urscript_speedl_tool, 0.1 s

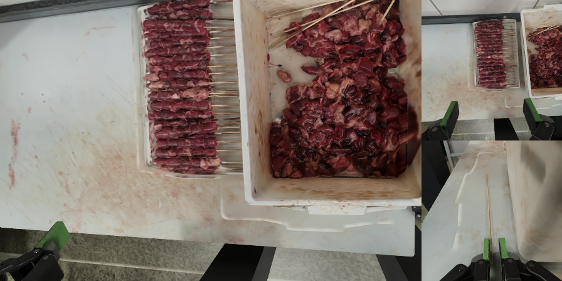R 177 838 -183, -88 46 -10, -11 0 99, 16. L -309 326 -128, -1 89 45, 100 -1 3, 91. Camera 859, -28 96 -8, 96 28 0

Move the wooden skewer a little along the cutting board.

speedl(in_tool([0.000, 0.000, 0.000, 0.00, 0.00, 0.00]), a=5) # right
rq_move(211) # right
speedl(in_tool([0.000, 0.000, 0.000, 0.00, 0.00, 0.00]), a=5) # left
rq_move(0) # left
